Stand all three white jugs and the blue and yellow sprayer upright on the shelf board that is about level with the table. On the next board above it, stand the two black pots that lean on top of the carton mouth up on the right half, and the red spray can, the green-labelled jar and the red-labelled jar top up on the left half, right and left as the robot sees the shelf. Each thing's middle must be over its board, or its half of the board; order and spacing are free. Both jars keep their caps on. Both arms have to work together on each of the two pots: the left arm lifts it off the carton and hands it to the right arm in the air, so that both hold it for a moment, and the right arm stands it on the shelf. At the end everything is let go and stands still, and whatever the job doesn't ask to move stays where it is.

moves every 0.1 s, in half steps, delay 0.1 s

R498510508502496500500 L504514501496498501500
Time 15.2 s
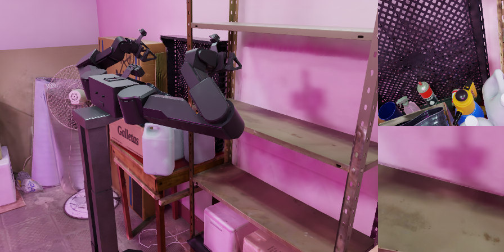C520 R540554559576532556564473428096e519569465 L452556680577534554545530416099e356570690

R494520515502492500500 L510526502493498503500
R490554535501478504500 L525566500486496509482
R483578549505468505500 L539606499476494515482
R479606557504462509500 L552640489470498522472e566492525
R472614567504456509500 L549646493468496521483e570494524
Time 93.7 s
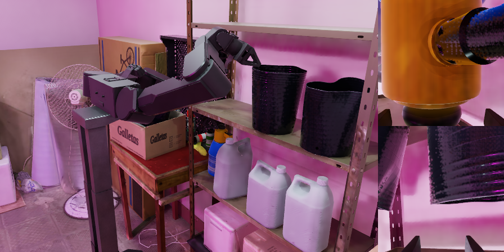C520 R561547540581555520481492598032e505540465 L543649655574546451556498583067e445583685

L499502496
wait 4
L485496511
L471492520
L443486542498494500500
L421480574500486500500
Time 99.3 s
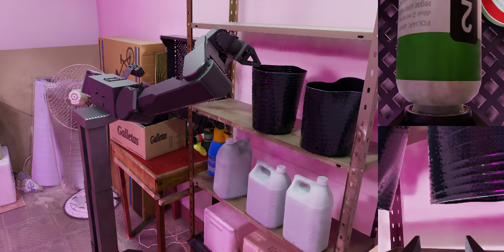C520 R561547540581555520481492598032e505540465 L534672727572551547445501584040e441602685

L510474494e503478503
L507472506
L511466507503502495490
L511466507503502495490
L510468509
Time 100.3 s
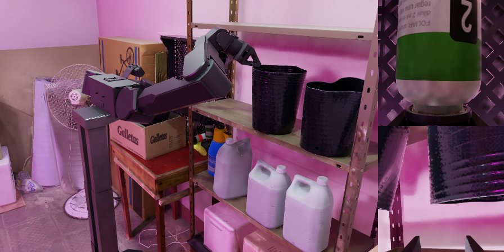C520 R561547540581555520481492598032e505540465 L535668727573550546446501584040e440597686

hold
L497488493500502500490
L494476488498506500490
L488442473498518500490
L484412463500524498490
L479384450500530498490
L480378434498536498490
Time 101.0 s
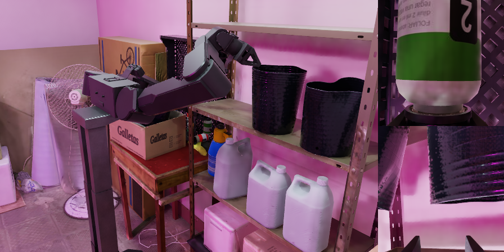C520 R561547540581555520481492598032e505540465 L531657722578550538456501590040e432589691

L485378421498538498490
L485382423498536500490e444414512
L487382423498534500490e452418505
L487376429500532500490
L489378430498530498490
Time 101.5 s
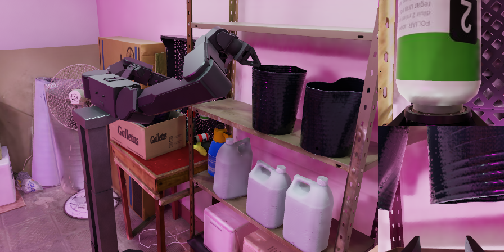C520 R561547540581555520481492598032e505540465 L526628706585551512485501599040e417569696

L493380431498528498490
L496376429500528498490
L498368428499528496490
L515376427499528494490
L527392428499526494490
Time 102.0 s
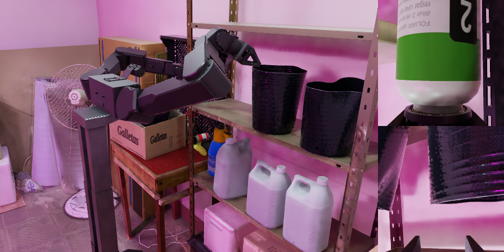C520 R561547540581555520481492598032e505540465 L524600689585552490510502599040e410555694

L562432428498522498490
L596454423500520498490
L615480426500516498490
L617496437498512498490
L616512449498508500490e623506448
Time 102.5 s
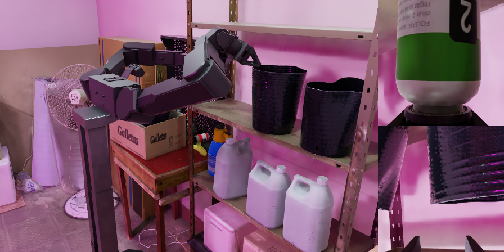C520 R561547540581555520481492598032e505540465 L539587670582551474529501596040e424549688

L618524451498506502490e625512440
L605520454500506502490
L590522465498504502490
L558534489
L536536502496496501490
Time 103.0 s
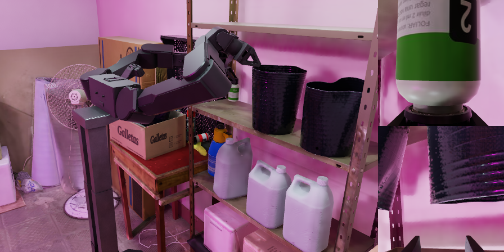C520 R561547540581555520481492598032e505540465 L562589656579551467538500592040e447551676

L518532502
L511528505
L508520502498498500528
L506516499498498502528
L504518499498500502526
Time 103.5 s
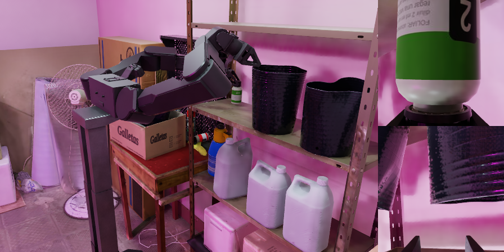C520 R561547540581555520481492598032e505540465 L565592657580550467537502593051e451553674

L503518497498500502506
L504518499
L503520497
L503518497
L503510497
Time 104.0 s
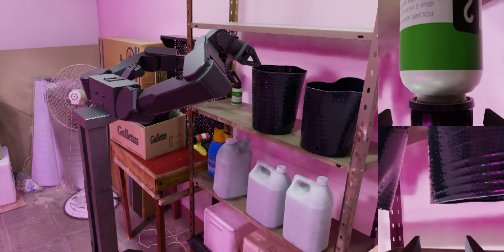C520 R561547540581555520481492598032e505540465 L565593657580550467537503593066e451554675

L503502497
L503498497
hold
hold
hold
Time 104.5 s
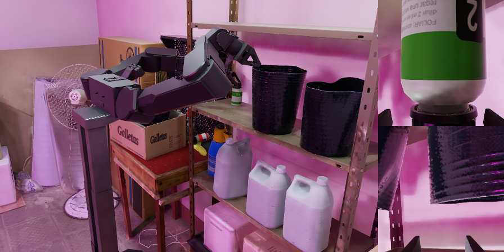C520 R561547540581555520481492598032e505540465 L565594657580550467537503593066e451554675

hold
L486492507
L471482512
L432464528
L401446545
L378444566
L372464565
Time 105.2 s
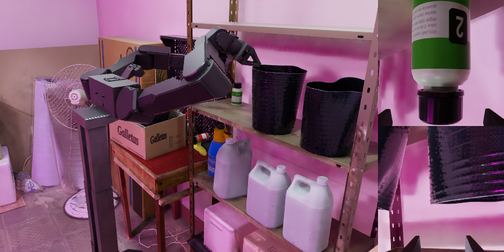C520 R561547540581555520481492598032e505540465 L553590663580551467536503593066e440552682

L373490553498500502500
L377498552498498502500
L401504539491488502500
L423512530485476503500e416492516
L440528509472466504500e436498512
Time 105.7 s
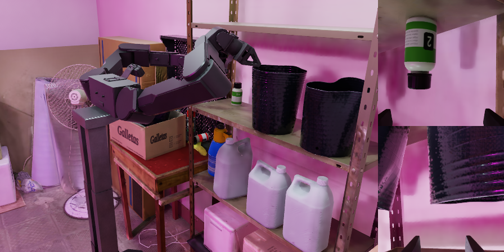C520 R561547540581555520481492598032e505540465 L528589679583549473527508596066e413551692

L446538502470458507500
L442552503459448507500
L437562508451438507500
L435574508449436509500
L437578504449436507500
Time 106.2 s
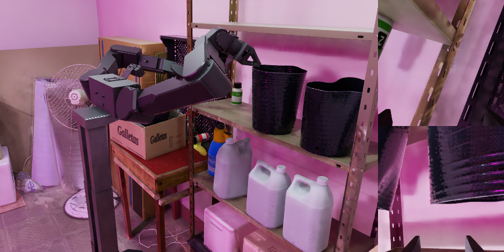C520 R561547540581555520481492598032e505540465 L517600688588548502474543587066e402554695

L448570511451436499500
L454566522451434491500
L459568534452432485500
L462568542453428483500
L465570547455426481500
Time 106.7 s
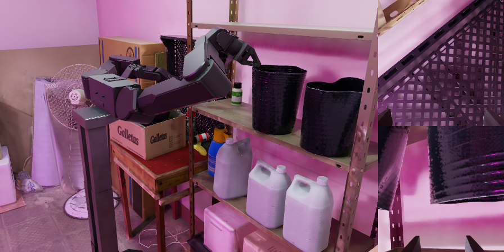C520 R561547540581555520481492598032e505540465 L506617695579551534440575529066e399568698

L467570554457426482500
L476596558459426482500
L489614557465428482500
L502636546472436487500
L517642535478442489500
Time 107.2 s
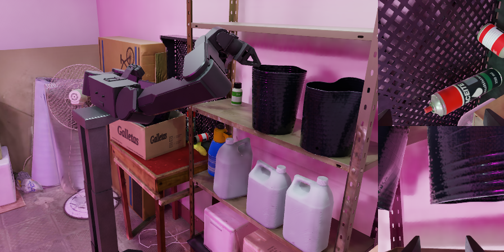C520 R561547540581555520481492598032e505540465 L501638709557554562459584464066e402587699

L520638539480442487493
L514640544482442488493
L509628543486446491494
L507618543487452493500
L506588536489462493500
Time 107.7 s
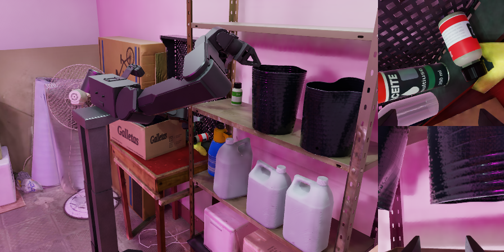C520 R561547540581555520481492598032e505540465 L506670716532559574494579440058e420609692

L501566531493470496500
L497536524496480499500
L494522517498488500500
L496510509
L495506505
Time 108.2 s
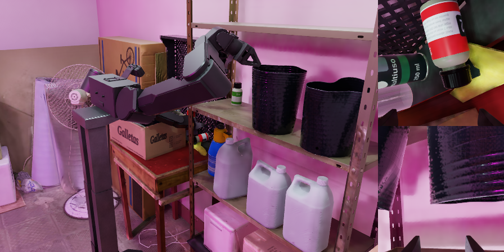C520 R561547540581555520481492598032e505540465 L508681721521561576507577436058e428618685

L498504500
L498504498
L498504498
L498504498
hold
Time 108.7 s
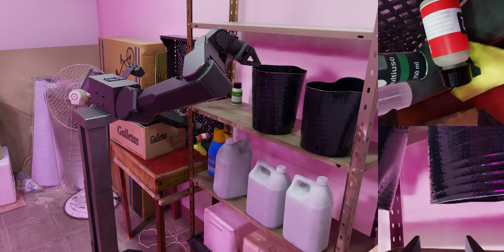C520 R561547540581555520481492598032e505540465 L507682721520562576507577436058e429618685

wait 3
L502516509499498496500
L504532519495494493500
L501554533494488490492
L502562546494486488492
L496556546495488493495
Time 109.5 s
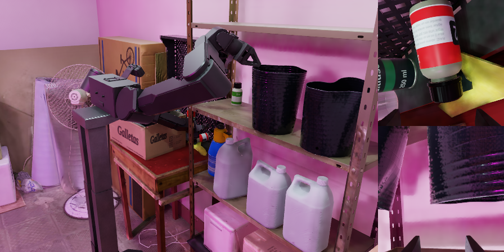C520 R561547540581555520481492598032e505540465 L510689724523563574516573433052e431621682

L490544545498490498500
L488532544500492500500
L487528540502494502500
L491520531
L492510527
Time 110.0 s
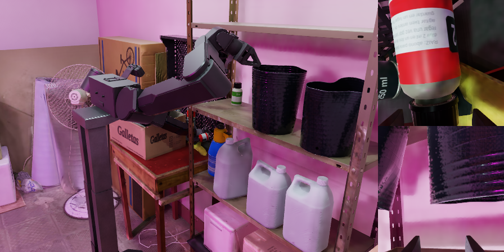C520 R561547540581555520481492598032e505540465 L510699732522563574521571433049e439625676

L495504523
L499502524
L501500523
L502502517
L501498515
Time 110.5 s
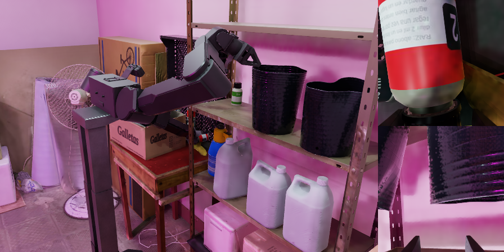C520 R561547540581555520481492598032e505540465 L509702736522563574521571433049e444626672

L495498511
L494496509
L494498509
L496496509
L494498509
L494498509
L494498509
L494498509500498500477
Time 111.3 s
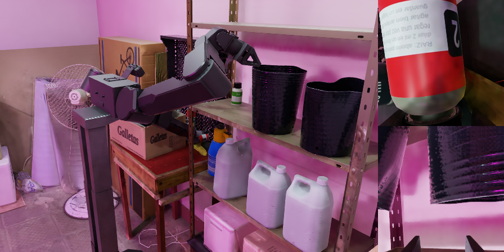C520 R561547540581555520481492598032e505540465 L510702736521563575521572433049e446625670

L492500506500498500477
L497494497500500502484
L499488494500500502484
L507482485500504500484
L505478487
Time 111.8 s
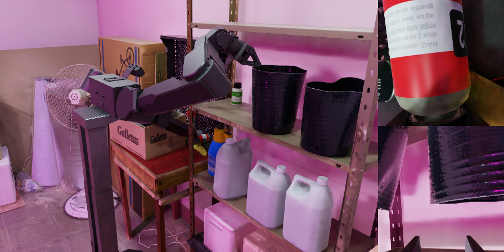C520 R561547540581555520481492598032e505540465 L510702735520564574522571433042e445625671

L512468474
L518458465502506498490
L522462466503508497490
L519470471503508497490
L509482486
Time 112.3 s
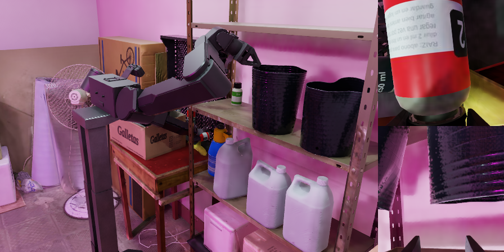C520 R561547540581555520481492598032e505540465 L511697728520565574522570432042e438625676

L502486500
L497488512
L497488512
L498488510
L498488510
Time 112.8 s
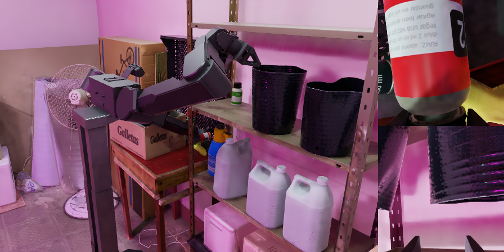C520 R561547540581555520481492598032e505540465 L512696726521565573522570432042e438625676

L498490508
L501490506
L504494501
L504496499
L504496501
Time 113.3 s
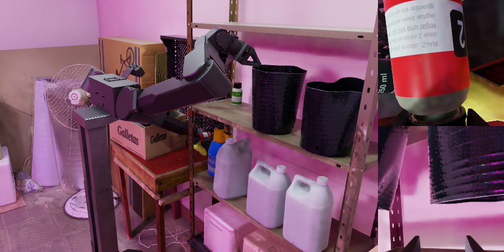C520 R561547540581555520481492598032e505540465 L511695727521564574521571432042e436625678

L504496501
L504496501
L502496500
L502496500
L504498501
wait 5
L500496502
L500496502
hold
L500494498500502502490
L499490496502506502490
L494472488509520506490
L486458480512532511490
L480438469515548516490
L481422457520560519490
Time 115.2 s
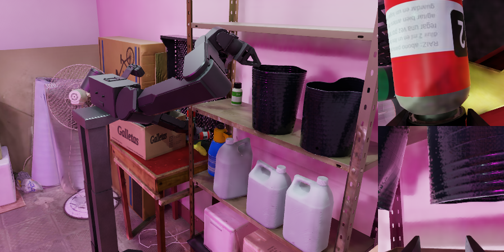C520 R561547540581555520481492598032e505540465 L510690725528561574504576436042e430621683

L484412445522566521490
L483410439521568523490
L484410437521570523490
L479410440522568521490
L485402441526566520490
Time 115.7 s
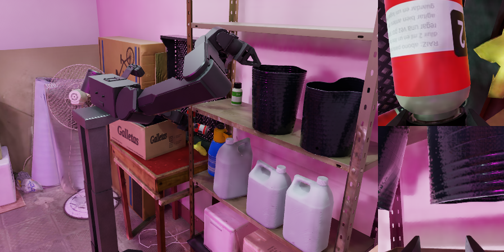C520 R561547540581555520481492598032e505540465 L505669715556555562456583466042e413602695

L493394439529566519490
L516380440534568512490
L528370441539570509490
L531372446541568507490
L534372448544570506490
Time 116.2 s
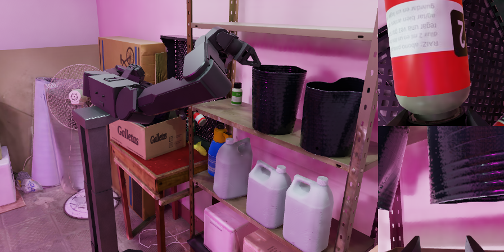C520 R561547540581555520481492598032e505540465 L509641703580548537441576528042e405579699

L529382453543568508490
L528384457544566506490
L532380458544566506490
L535380463544566506490
L539384474542558504490
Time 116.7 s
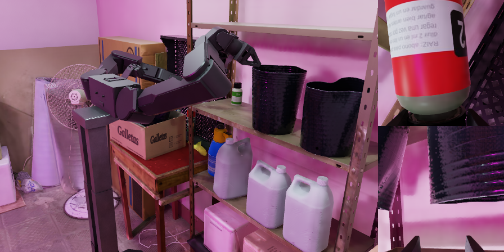C520 R561547540581555520481492598032e505540465 L516611689588547497477548584042e403559696

L542392477539552501490
L547418464532544495490
L551442458525536491490
L558476427522538486490
L569484403519540478490
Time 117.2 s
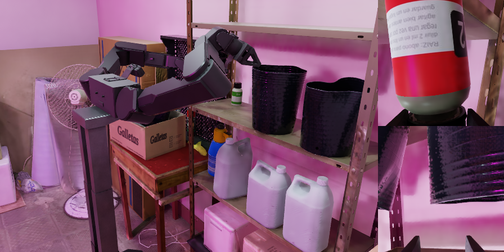C520 R561547540581555520481492598032e505540465 L525591677583550473520519596042e411549692

L571498387514542476490
L569516387511542480490
L560524407509534486490
L556516425507528485490
L539518454503516488490
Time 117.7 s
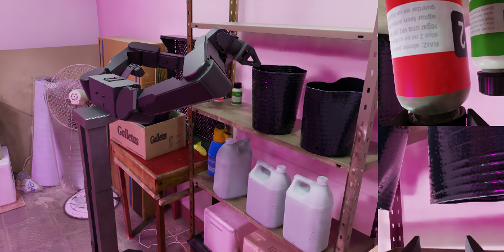C520 R561547540581555520481492598032e505540465 L540589651577541451555496584042e429549686

L525532479497506495490
L510538494
L506530501
L503518503496498499521
L502514500496498501521
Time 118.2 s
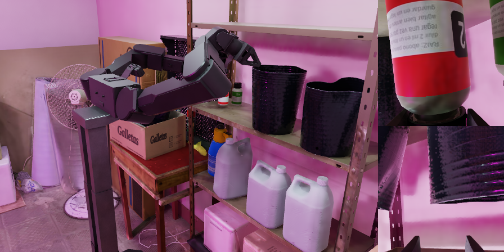C520 R561547540581555520481492598032e505540465 L543593646576538447560492580043e435552684

L502516500496500501518
L500516498
L502518502
L502518500
L500516500
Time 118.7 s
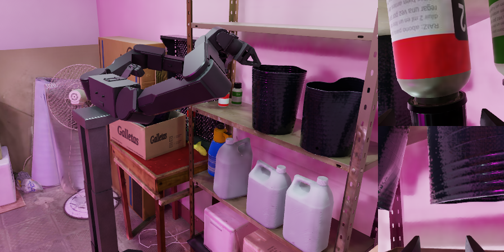C520 R561547540581555520481492598032e505540465 L544593647576537447560493580062e435552685

L500508500
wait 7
L485492511
L471486520
L450472548496498501500
L433460569492496500500
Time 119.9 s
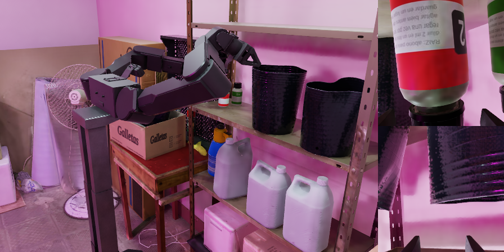C520 R561547540581555520481492598032e505540465 L541595649575538446560495580062e433554686

L444452592478490499500
L460456602467486501500
L467488597461472508500
L459514589456458514500
L431544568446452522500
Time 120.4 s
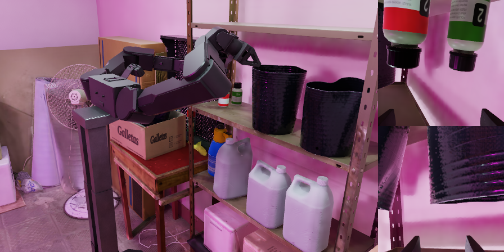C520 R561547540581555520481492598032e505540465 L531587671583525450546519587062e418556692

L420552543436452526500
L415560530436454530500
L417558530434452530500
L421552533435450526500
L422548535435450524500
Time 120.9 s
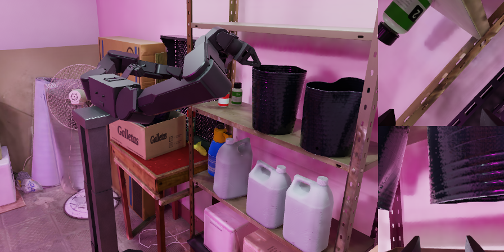C520 R561547540581555520481492598032e505540465 L514597690595526483493572569062e396561697

L432544536430454517500
L442540540428454508500
L454540541426452501500
L460540538427454498500
L465538537427454496500
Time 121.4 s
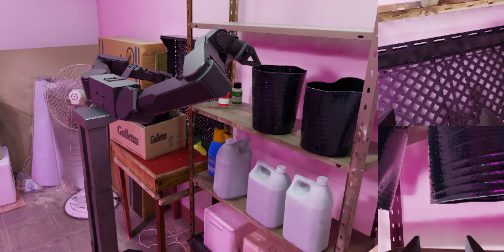C520 R561547540581555520481492598032e505540465 L500609704594533507467594498062e383566697

L466536541425452495500
L465534545428452494500
L464536551428450494500
L468544567430446494500
L474548578436446492500
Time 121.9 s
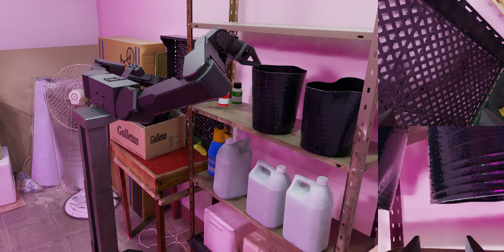C520 R561547540581555520481492598032e505540465 L493618715589540523488567427062e379572698

L486558595443442489507
L498568606449438488507
L512570601455442490509
L520566591460446489506
L515554586465452490506
